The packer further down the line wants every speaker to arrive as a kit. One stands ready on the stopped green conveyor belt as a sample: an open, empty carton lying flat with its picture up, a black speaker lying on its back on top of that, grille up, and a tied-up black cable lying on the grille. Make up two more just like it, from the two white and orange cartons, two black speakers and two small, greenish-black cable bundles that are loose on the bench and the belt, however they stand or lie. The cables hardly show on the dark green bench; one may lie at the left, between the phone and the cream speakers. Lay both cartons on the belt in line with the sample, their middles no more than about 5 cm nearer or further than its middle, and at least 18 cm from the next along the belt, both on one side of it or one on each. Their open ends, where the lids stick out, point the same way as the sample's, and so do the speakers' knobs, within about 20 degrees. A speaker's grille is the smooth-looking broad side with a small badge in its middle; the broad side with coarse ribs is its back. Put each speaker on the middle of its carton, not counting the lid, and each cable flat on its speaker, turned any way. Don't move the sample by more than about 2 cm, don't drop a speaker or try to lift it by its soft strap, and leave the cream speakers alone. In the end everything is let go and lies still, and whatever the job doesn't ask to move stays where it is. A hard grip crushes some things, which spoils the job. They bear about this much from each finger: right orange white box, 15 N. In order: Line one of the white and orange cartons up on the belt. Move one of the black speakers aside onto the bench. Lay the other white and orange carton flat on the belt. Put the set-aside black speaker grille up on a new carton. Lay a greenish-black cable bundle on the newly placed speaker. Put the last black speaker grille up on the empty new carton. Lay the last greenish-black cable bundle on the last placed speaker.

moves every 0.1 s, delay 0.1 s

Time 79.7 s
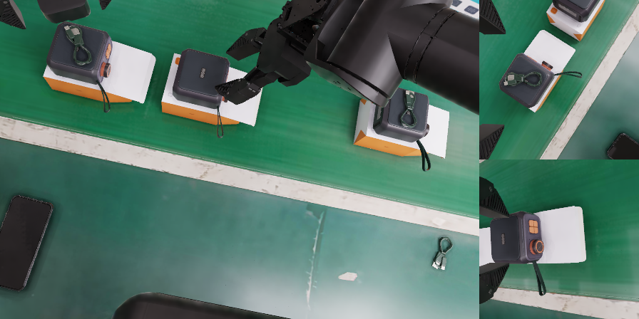C576 R521673322455588514470500405056e590572257 L458661335500600500406500465109e407581279

R528499482498511495494
R528499481497511495500
R530499481497512495500
R528499483498511496500
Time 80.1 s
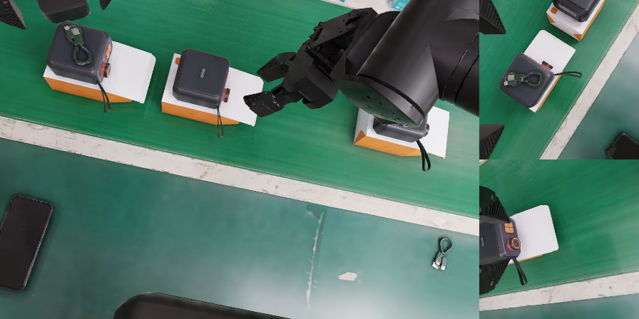C576 R533672315465592518453500412046e597568250 L458661335500600500406500465109e407581279

R528499483498511496500
R530500481497512495500e508488484
R528499483497512496500e505489486
R529499483497512496500
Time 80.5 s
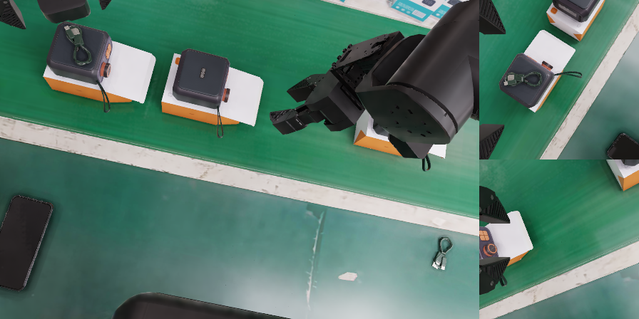C576 R545672308474594520439500421046e601564244 L458661335500600500406500465109e407581279

R531500481496512496500
R528500482496511497500
R528499483496512497500
R530500481496513496500
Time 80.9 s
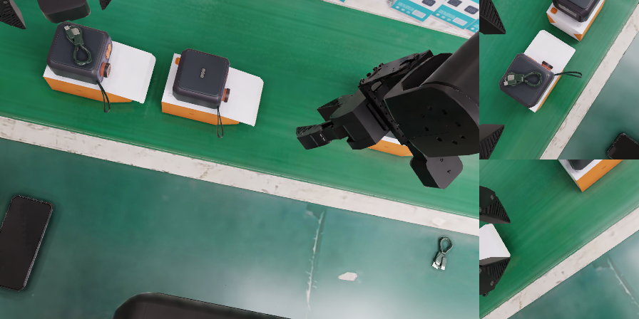C576 R556672301483597519426500433046e605562239 L458661335500600500406500465109e407581279

R528500483496512497500
R528500482496511497500
R531500482495513497500e503492486
R528500482495512498500e502491487
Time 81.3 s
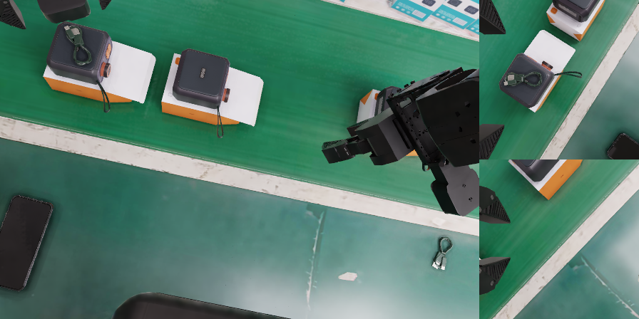C576 R567672294490598516416500445046e608561234 L458661335500600500406500465109e407581279

R531499484496512497500
R531499482496513497500
R529499483496512498500
R529499483495512499500
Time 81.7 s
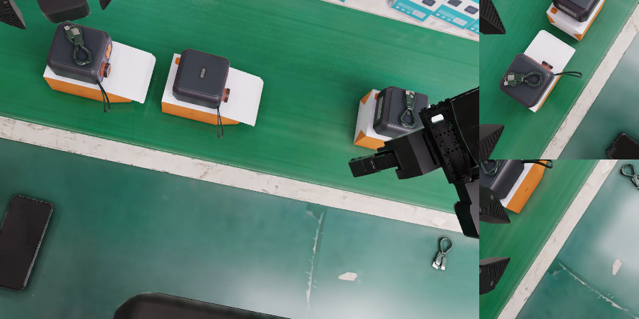C576 R580672286496599510407500463046e610559228 L458661335500600500406500465109e407581279

R531500482495513499500
R529500484495512498500
R528499483495512499500e500495492
R530499483495513499500
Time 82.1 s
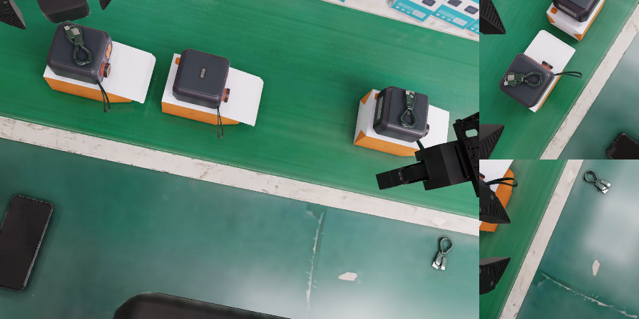C576 R592672279499600503402500479046e612558224 L458661335500600500406500465109e407581279

R529499483495513499500
R529500483495513499500
R531500482495513500500
R529500483495512500500
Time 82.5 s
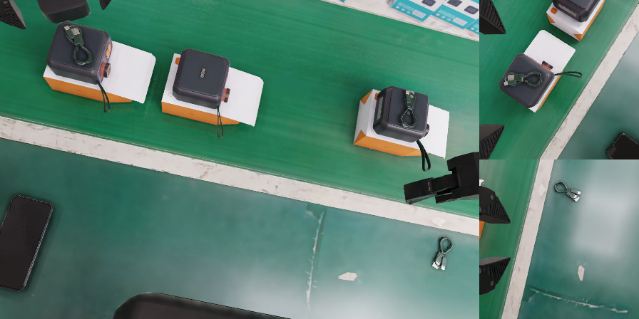C576 R603672271500600495400500497046e613558221 L458661335500600500406500465109e407581279

R528500483495513500500
R529499482495514501500
R528500483496512501500
R527506484496512501500e501503502
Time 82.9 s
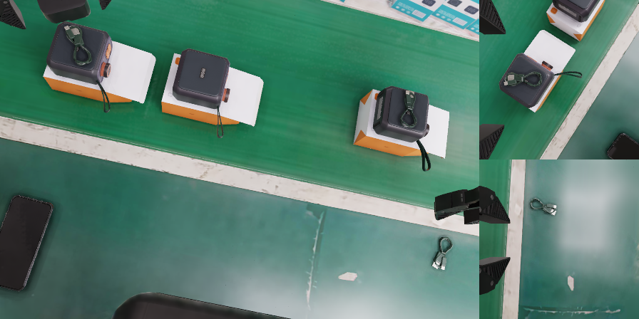C576 R615672264498599488401500515046e614559220 L458661335500600500406500465109e407581279

R527511483495513501500e501505507
R529513481494512500500
R523520483495510501500
R520527486497509501500
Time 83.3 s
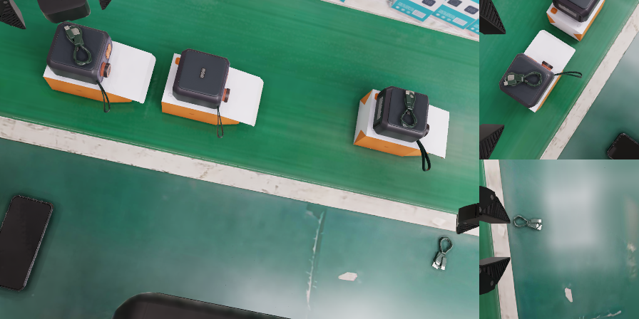C576 R626676258495598482405500530046e616562221 L458661335500600500406500465109e407581279

R518530487497509502500
R512520491498506501500e504512509
R507523493498503500500e502511510
R506526495498502500500
